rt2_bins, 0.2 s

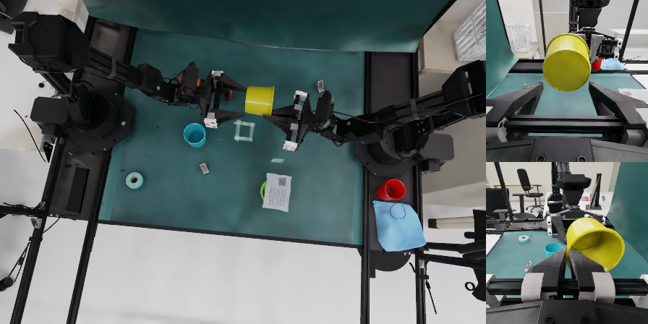R -5 -61 208, 14 99 -1, 99 -14 1, 1. L 35 8 186, -2 -100 2, -100 3 1, 67. Camera -312 -18 949, 23 1 -97, 9 -100 1

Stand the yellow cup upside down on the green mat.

0 128 128 128 128 128 128 255 129 120 128 128 128 129 13
